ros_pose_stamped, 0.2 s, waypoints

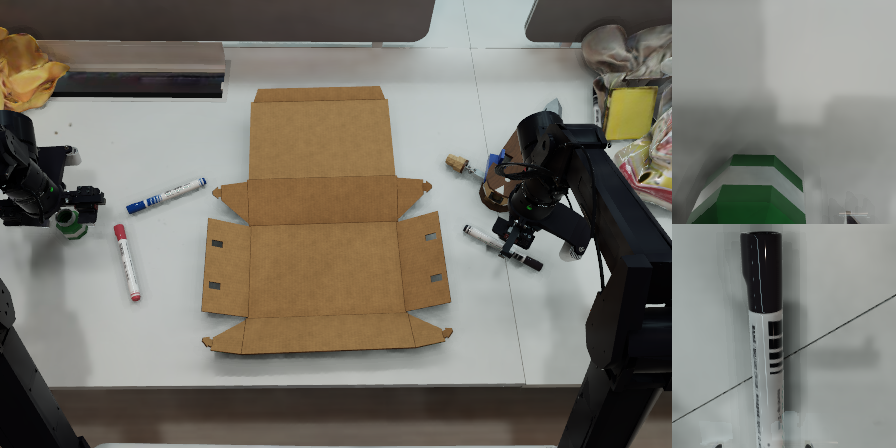R 390 -295 58, 0 1 -100, -85 52 1, 28. L 418 438 29, 10 2 -99, 7 -100 -1, 61. Camera -2 -2 848, 46 -1 -89, 1 -100 1
right_pose: {position: {x: 0.3903, y: -0.2954, z: 0.0577}, orientation: {x: -0.489, y: 0.873, z: 0.006, w: 0.003}}
right_gripper: {position: 0.0278}
left_pose: {position: {x: 0.4180, y: 0.4384, z: 0.0290}, orientation: {x: -0.998, y: -0.036, z: -0.052, w: 0.007}}
left_gripper: {position: 0.0614}

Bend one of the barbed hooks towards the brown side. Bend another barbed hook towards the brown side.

right_pose: {position: {x: 0.3904, y: -0.2963, z: 0.0607}, orientation: {x: -0.489, y: 0.872, z: 0.002, w: 0.002}}
right_gripper: {position: 0.0284}
left_pose: {position: {x: 0.4190, y: 0.4366, z: 0.0312}, orientation: {x: -0.998, y: -0.036, z: -0.055, w: 0.003}}
left_gripper: {position: 0.0622}
